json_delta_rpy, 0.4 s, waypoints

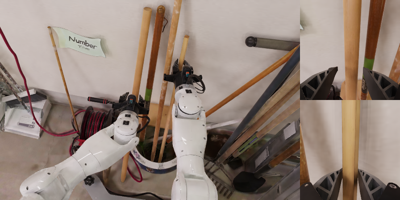R 752 -90 830, 96 18 -23, 16 -98 -8, 22. L 625 84 727, 86 4 -51, -1 -100 -10, 49. Camera 100 -62 1784, 44 7 -90, 15 -99 0

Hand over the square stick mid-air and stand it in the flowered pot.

{"right": {"position": {"x": 0.0, "y": 0.0, "z": -1.0}, "rotation": {"roll": 0.0, "pitch": -0.2, "yaw": 0.0}, "grip": 0.50}, "left": {"position": {"x": 3.6, "y": -0.5, "z": -2.8}, "rotation": {"roll": -0.1, "pitch": 0.0, "yaw": 0.1}, "grip": 0.57}}
